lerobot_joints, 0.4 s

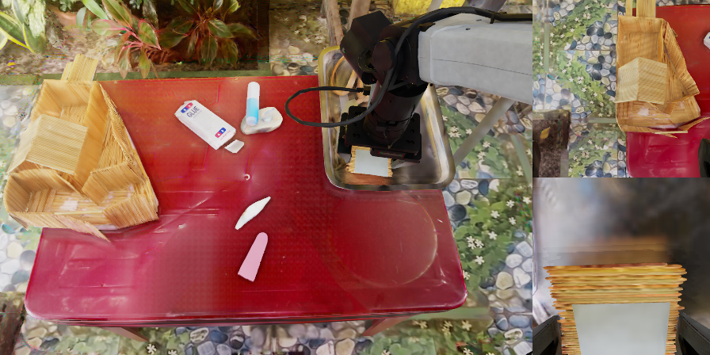R joints 22 117 82 -56 3 34, 345 -177 34, 0 -5 -100, -20 -98 5, 72. L joints 14 77 98 -83 6 12, 277 360 318, 47 1 -88, 1 -100 -1, 98. Camera 45 1 568, 45 -1 -89, -2 -100 0
{"right_j1.pos": 22.5, "right_j2.pos": 116.7, "right_j3.pos": 81.6, "right_j4.pos": -55.8, "right_j5.pos": 2.7, "right_j6.pos": 33.8, "right_grip.pos": 73, "left_j1.pos": 13.7, "left_j2.pos": 77.3, "left_j3.pos": 98.1, "left_j4.pos": -83.4, "left_j5.pos": 5.5, "left_j6.pos": 11.7, "left_grip.pos": 100}

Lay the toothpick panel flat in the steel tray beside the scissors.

{"right_j1.pos": 22.4, "right_j2.pos": 118.0, "right_j3.pos": 80.6, "right_j4.pos": -53.2, "right_j5.pos": 2.4, "right_j6.pos": 34.1, "right_grip.pos": 62, "left_j1.pos": 13.7, "left_j2.pos": 77.3, "left_j3.pos": 98.1, "left_j4.pos": -83.4, "left_j5.pos": 5.5, "left_j6.pos": 11.7, "left_grip.pos": 100}
